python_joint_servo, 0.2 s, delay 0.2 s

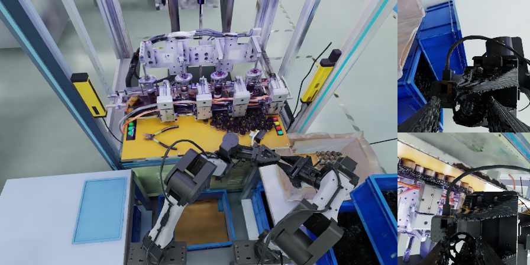R joints -48 79 57 -62 -64 82, 270 -262 293, 71 56 -43, -69 69 -23, 23. L joints -40 125 68 67 66 -88, 280 -247 288, -28 -96 8, -16 12 98, 40. Camera -96 46 1015, 57 -1 -82, -2 -100 0
right.servo_j([-0.846, 1.374, 0.993, -1.087, -1.119, 1.428])
right.gripper.move(0.023)
left.servo_j([-0.698, 2.176, 1.190, 1.162, 1.145, -1.534])
left.gripper.move(0.040)

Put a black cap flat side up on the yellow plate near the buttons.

right.servo_j([-0.846, 1.374, 0.993, -1.087, -1.116, 1.428])
right.gripper.move(0.019)
left.servo_j([-0.699, 2.163, 1.190, 1.144, 1.137, -1.522])
left.gripper.move(0.039)
